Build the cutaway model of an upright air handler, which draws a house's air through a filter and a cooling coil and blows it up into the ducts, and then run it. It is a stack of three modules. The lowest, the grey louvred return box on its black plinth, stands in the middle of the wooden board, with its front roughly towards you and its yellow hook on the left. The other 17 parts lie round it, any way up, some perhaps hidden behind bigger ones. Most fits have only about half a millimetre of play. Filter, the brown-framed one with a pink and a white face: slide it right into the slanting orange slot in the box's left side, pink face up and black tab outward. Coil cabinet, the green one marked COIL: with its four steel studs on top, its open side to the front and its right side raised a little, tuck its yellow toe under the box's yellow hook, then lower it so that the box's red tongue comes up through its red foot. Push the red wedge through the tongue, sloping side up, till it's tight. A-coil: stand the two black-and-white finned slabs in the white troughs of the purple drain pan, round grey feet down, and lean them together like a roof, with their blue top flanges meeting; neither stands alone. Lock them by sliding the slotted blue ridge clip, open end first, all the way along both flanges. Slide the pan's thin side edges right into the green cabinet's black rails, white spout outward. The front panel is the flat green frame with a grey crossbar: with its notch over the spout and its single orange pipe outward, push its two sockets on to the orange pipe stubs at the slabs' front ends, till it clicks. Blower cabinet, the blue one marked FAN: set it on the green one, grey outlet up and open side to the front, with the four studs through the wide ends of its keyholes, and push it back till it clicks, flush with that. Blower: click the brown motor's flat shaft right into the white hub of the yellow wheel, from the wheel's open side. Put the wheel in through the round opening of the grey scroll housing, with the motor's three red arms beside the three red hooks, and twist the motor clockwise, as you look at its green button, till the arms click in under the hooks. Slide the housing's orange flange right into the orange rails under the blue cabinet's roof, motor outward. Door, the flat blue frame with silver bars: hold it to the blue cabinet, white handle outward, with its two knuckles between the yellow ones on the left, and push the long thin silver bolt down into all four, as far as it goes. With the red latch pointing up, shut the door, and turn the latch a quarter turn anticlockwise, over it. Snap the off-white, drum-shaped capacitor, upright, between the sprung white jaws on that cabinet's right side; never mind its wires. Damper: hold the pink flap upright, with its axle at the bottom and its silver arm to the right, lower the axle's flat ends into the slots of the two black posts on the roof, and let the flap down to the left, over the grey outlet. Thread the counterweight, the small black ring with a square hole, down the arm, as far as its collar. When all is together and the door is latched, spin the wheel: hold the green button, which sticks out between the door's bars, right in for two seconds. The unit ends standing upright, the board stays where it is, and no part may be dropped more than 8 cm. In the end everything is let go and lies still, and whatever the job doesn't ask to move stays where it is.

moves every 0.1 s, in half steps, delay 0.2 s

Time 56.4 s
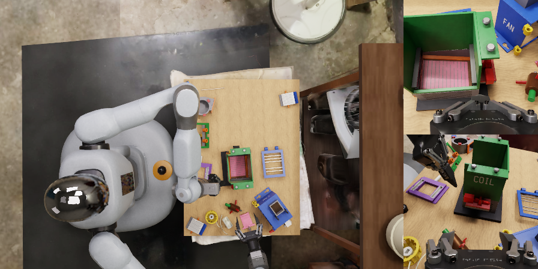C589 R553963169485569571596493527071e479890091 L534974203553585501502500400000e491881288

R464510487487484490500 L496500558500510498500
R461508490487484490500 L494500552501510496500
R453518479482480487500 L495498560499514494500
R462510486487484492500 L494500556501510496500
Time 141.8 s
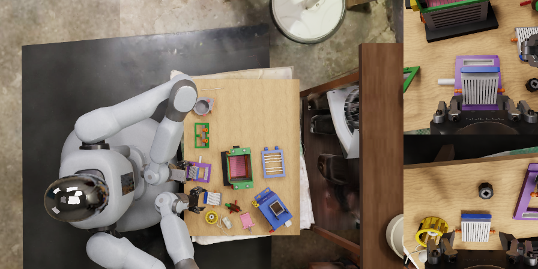C589 R513985182553584494511500599070e498866119 L498989212546589494487501401054e489882293

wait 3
R508516499
R512528498
R513532494e501552482
R509528495e498556473
R503522496
R506514499
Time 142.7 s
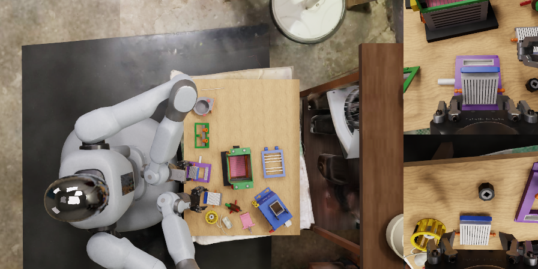C589 R515989182554584494510500600070e498870117 L498989212546589494487501401054e489882293

R510512499e494534483
R510512499e491540478
R505514497
R508512499
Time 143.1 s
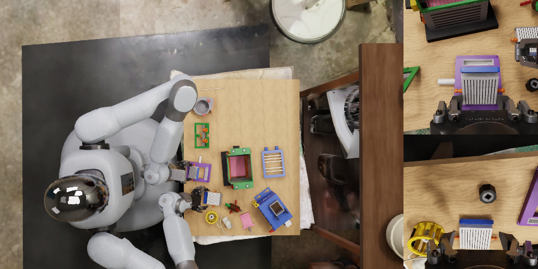C589 R516992182554584494510500600070e497876114 L498989212546589494487501401054e489882293

R510510499
R508508499e492530485
R504504501500502500460e492528485
R498504498500504500460
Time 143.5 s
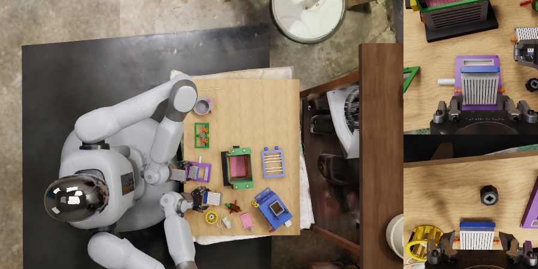C589 R517994181554584494510500599070e497880112 L498989212546589494487501401054e489882293

R502500500500502500460
R502502502500500500460
R502500502500500500460
R502500502500500500460
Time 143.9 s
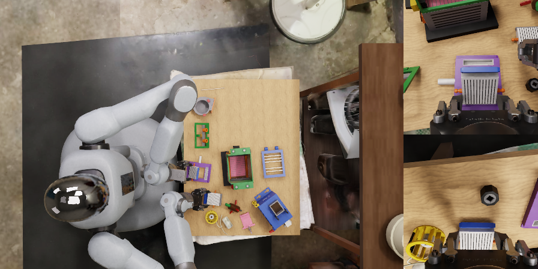C589 R517994181553584493512500599054e496883110 L498989212546589494487501401054e489882293

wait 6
R500468500
R500434500
R502406512503500508490
R501400522505500521490e469450461
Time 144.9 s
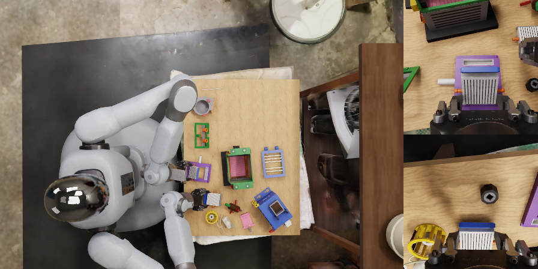C589 R517991181552585493512501599054e495881110 L498989212546589494487501401054e489882293

R511406534508500525490e474454472
R513420538508502527490
R515436537506502527490
R515448535506502529490
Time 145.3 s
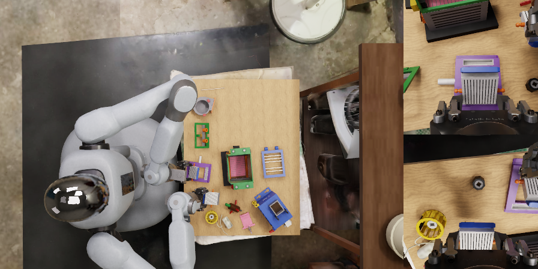C589 R514975185535594495511501599054e491872105 L498989212546589494487501401054e489882293

R511464534506502531490
R511474534506502531490e514470530
R508480531506502531490e517468537
R510482526502504531490
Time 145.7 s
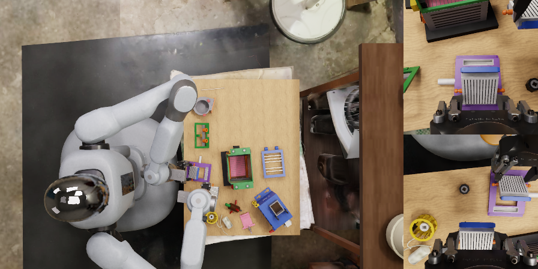C589 R513966193510599499511500599054e492868107 L498989212546589494487501401054e489882293

R508486525501504533490
R506486531505502533490
R504494531505502533490e523490550
R504502531503502535490e526486558
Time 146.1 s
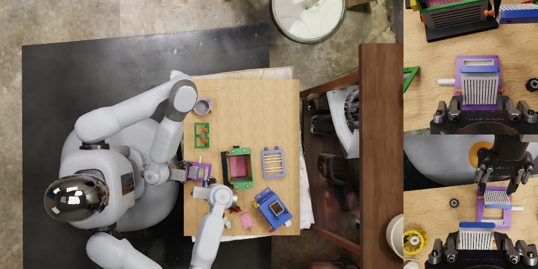C589 R512962199485599502512500599054e496865115 L498989212546589494487501401054e489882293

R507516523501502533490
R509528524501504533490
R499546520502504531490e526530558
R497552518501502522490e520524554
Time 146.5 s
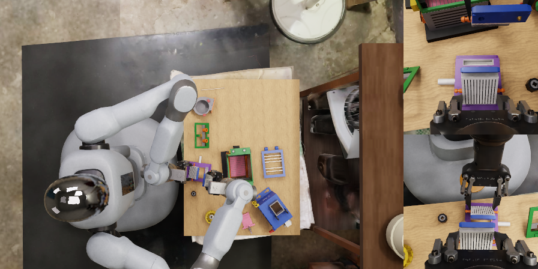C589 R511962206461592505512499599054e501866125 L498989212546589494487501401054e489882293

R499548506498502516490
R497534504498500512490
R496530499
R494526499e502496512
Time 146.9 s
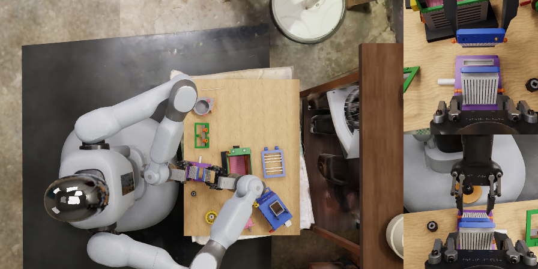C589 R510970210447584507513500599054e505872134 L498989212546589494487501401054e489882293

R492522497e501488510
R495516493
R495512495
R494514497
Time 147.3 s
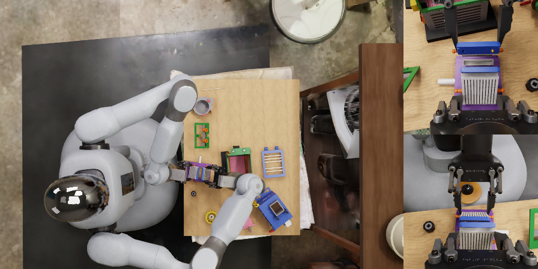C589 R509975210445584507513500599054e506873137 L498989212546589494487501401054e489882293

R492516497
R492516497
R493512495
R495508495
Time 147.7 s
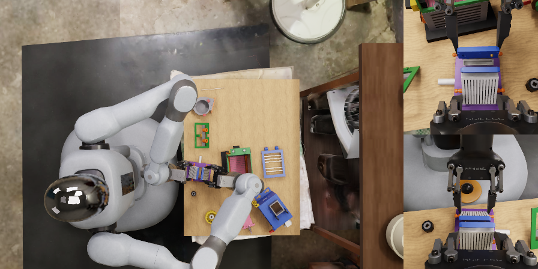C589 R509977211446584507513500599054e506874137 L498989212546589494487501401054e489882293

R497504495e499490504
R499504496e499490504
R501500496
hold
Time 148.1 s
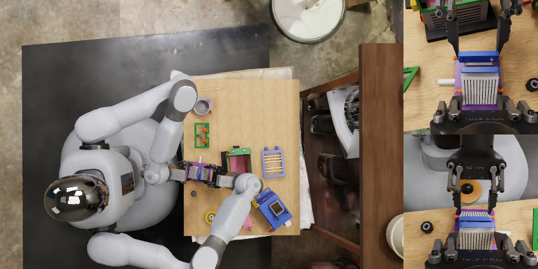C589 R508978211445584507513500599054e506874138 L498989212546589494487501401054e489882293

hold
R501500496
R501500496
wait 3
R498502498
R498502498502502500490
R500508498
R503514496
R500512500
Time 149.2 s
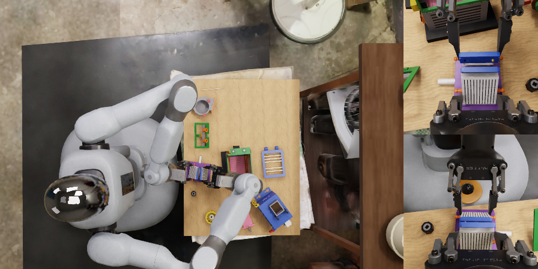C589 R508978210446584507513500599054e506873138 L498989212546589494487501401054e489882293

R500512500
R500514500
R500514500
R498510500497500492490
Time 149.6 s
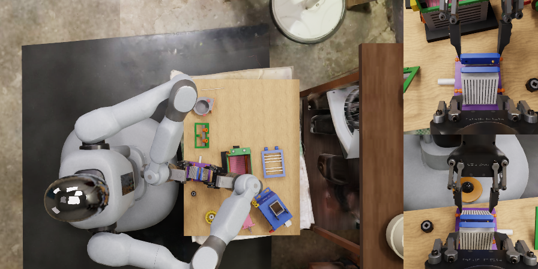C589 R508980210446584508514500599054e506874137 L498989212546589494487501401054e489882293

R496506501498500486490
R492502499498500486490
R492504499498500486490
R494502497499500492490
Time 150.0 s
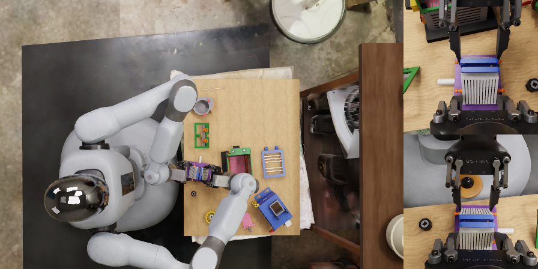C589 R507982210451587507514500599054e505873137 L498989212546589494487501401054e489882293

hold
hold
hold
hold
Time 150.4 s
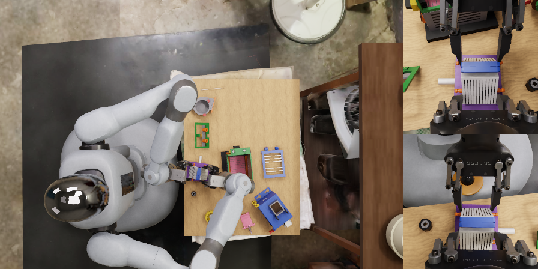C589 R507982210455589506514500599054e505871135 L498989212545589494487501401054e489882293

R500500500498500500518 L500500500500500500517
R500500500498500500517 L500500500500500500517
R500500500500500500515 L500500500500500500515
R502500500500500498505 L500500500500500500505
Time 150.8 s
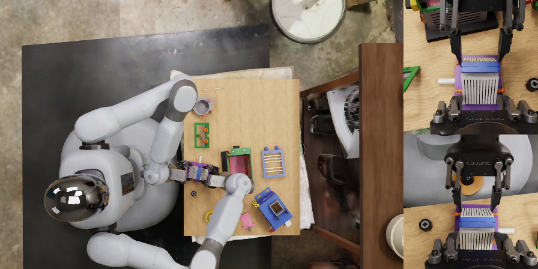C589 R507982210455589506514500599060e505870135 L498989212545589494487501401060e489882293

hold
hold
hold
R510482497 L494476501
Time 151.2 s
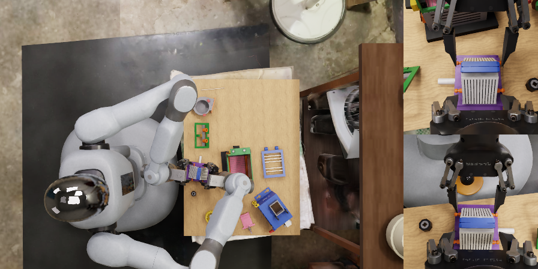C589 R506982210456590506514500599070e505870135 L498989212545589494487501401069e489882293

R519462495 L488452502
R519456479 L505436509498502498471
R513458464 L524434518496504497471
R505462454 L533434521497504495479e462436551
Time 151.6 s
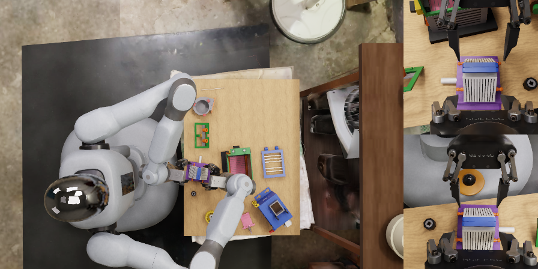C589 R508978209456590506514500599070e504868134 L497984213545589495486501401065e488879294

R500474470 L524454514499504496494e476450527
R501478468 L522462528497508493500
R498474457 L521462548495512493500
R502468448 L521458562497512493500
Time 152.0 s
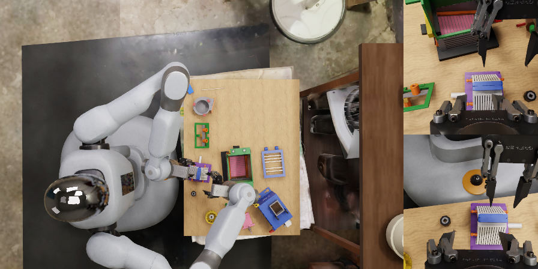C589 R510972201456590506514500599070e501864127 L502973216547588491482499402041e481869303

R499476464 L514470542499506496500
R499476465 L511476546497508493500
R496472457e479474475 L510476556495514493500e391510593
R501468450e474470470 L510476572495514493500e364522601
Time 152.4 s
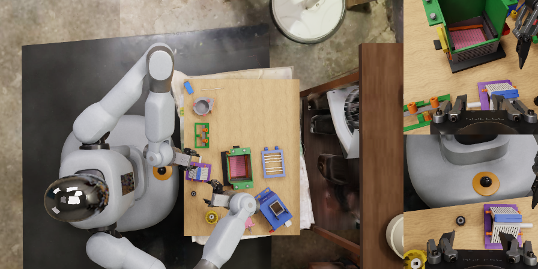C589 R510966193456590506514500599070e497861120 L506966225550585484474498403041e467864319

R501478464 L507482550495508495500
R500490484 L502490553495508495500
R498498498 L501492563493516491500
L501496579493514491500
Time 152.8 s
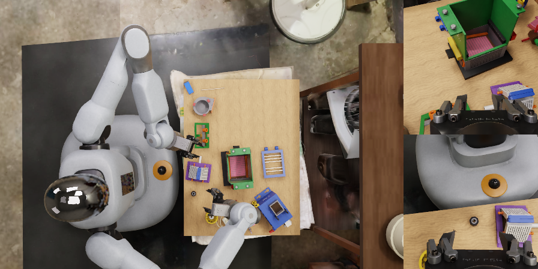C589 R510962185456590506514500599070e493857115 L508961236552582476464496407041e445868335

Re500486512 L498498554495508495500
Re500482514 L500502555495508495500
L499502564495514493500
L498506581493512493500
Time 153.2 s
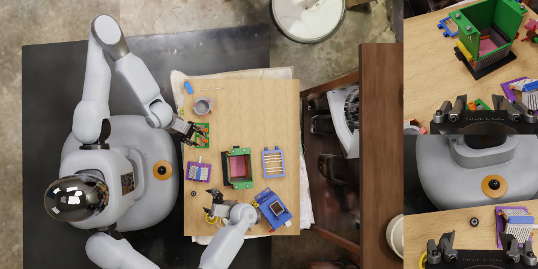C589 R509962185456590507514500599070e493856115 L508960247554577467453495412041e418876344

L500502557495508495500
L500504559495506495500
L499502564493514491500
L502504583491514491500
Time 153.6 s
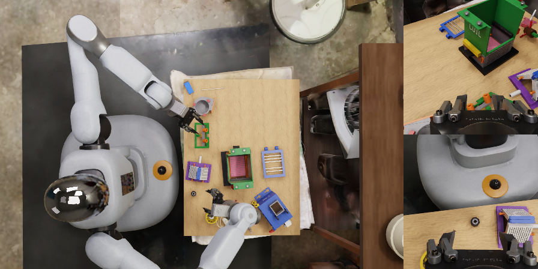C589 R509962185456590506514500599070e493854116 L507960259554573458444494418041e395887344

L505502561495508493500e461500490
Re501490508 L503504563497506493500e475488492
Re501490508 L495504564495516491500
L500508585493514491500
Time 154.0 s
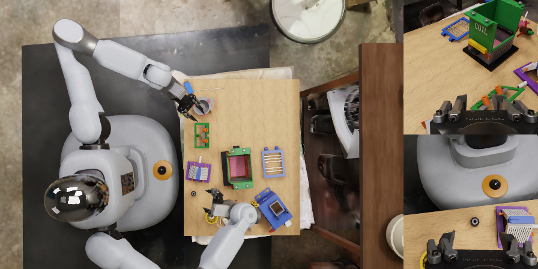C589 R509962185456590506514500599070e493854116 L507960271553568449435495424041e383892341

L503506563495508495500
L497512562497508495500
L491516563495514491500
L490524579495512491500
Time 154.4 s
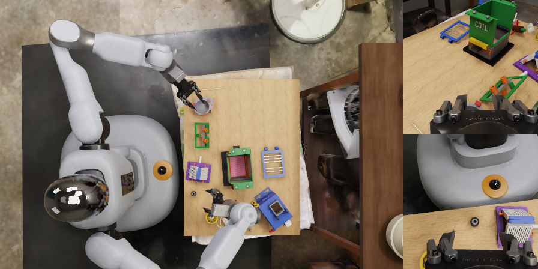C589 R510962185456590506514500599070e493853117 L505961283551563441427495432041e380891340

L491522559497508495500
L488526553497508495500e519482507
L482532556495512493500e529480510
L478542570497512495500
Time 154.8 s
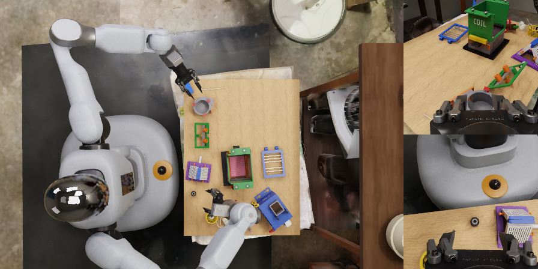C589 R510962185456590506514500599070e493853117 L503964295549557434420498440041e382890341

L484532552498508498500
L481536546498506498500
L475542545495510495500
L470552552496510497500
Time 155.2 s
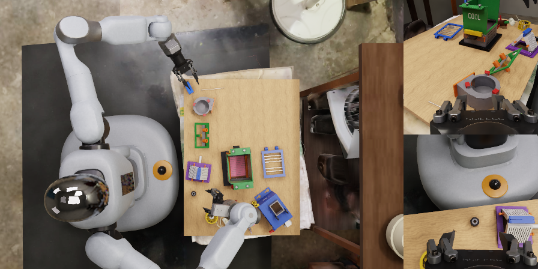C589 R510962185456590506514500599070e493853117 L500970305545553428415500447041e388887343

L476542543500506500500
L478538527500504500500
L480536513
L478536511
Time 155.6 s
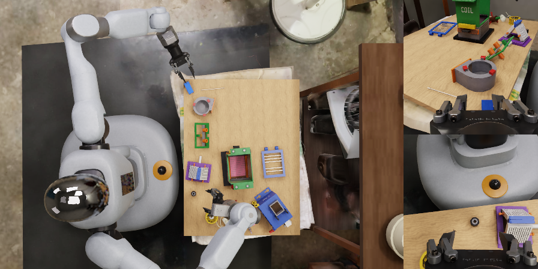C589 R510962185456590506514500599070e493853117 L495977312542550424412502452041e395886344

L482526510
L487520506500502500500
L491518505
L491516505
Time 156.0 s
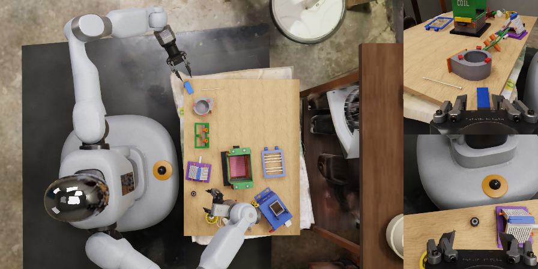C589 R510962185456590506514500599070e493853117 L492983314541550424412502453041e399885345

L491514505
L493512503
L493510503498500500500
L493510503
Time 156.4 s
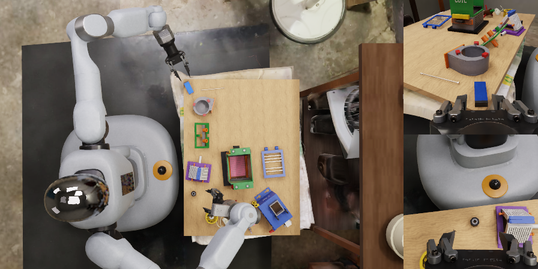C589 R510962185456590506514500599070e493853117 L490986315541550423411502454041e401885345

L493510503
L498504502
hold
hold
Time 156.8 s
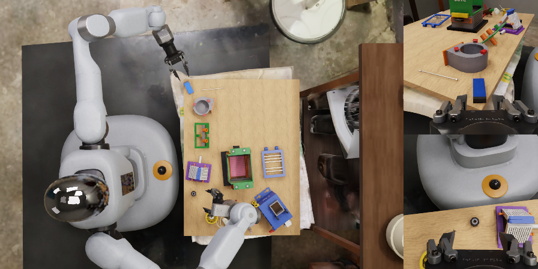C589 R510962185456590506514500599070e493853117 L489987315541549423411502454041e403885345

hold
L506510485
L512518473
L509518467
L506514475502500502500
L503510482
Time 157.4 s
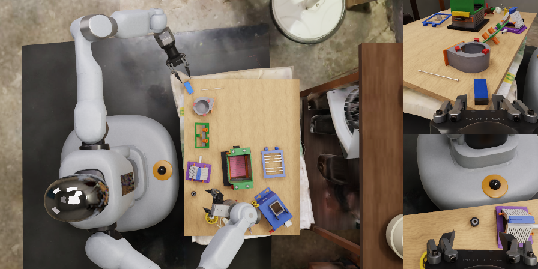C589 R510962185456590506514500599070e493853117 L491989313541549423411502454041e405885345

L506504485
L506506489
L504508488
L502508488
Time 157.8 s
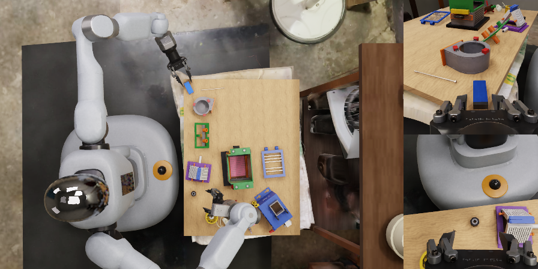C589 R510962185456590506514500599070e493853117 L492991309541550424411502453041e406885345

L504508488
L504506488
L501506490
L501504494500500500460
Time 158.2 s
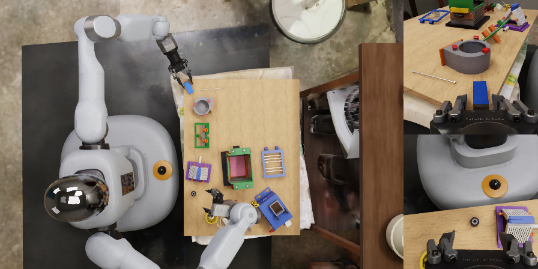C589 R510962185456590506514500599070e493853117 L493992307541550424411502454041e408885345

L499502496500500500460
L498500498500500500472
L498500498500500500477
L500500500500500500477
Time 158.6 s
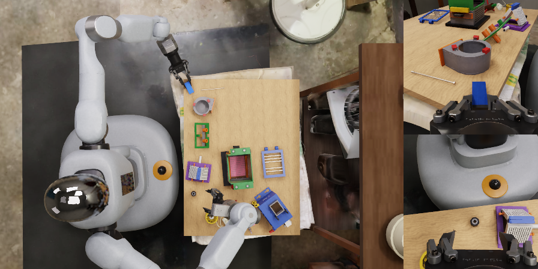C589 R510962185456590506514500599070e493853117 L494993307541550424411502453024e408886345

L500500500500500500477
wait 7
L498468500
L498434500
L514408474499504496490
L522402447499512496490
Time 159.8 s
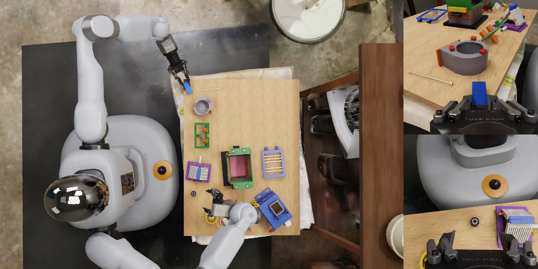C589 R510962185456590506514500599070e493853117 L492990307540551424411500454024e405885345

L524412419497518495490
L525426409499520496490
L517450414500520498490
L518460422499518496490
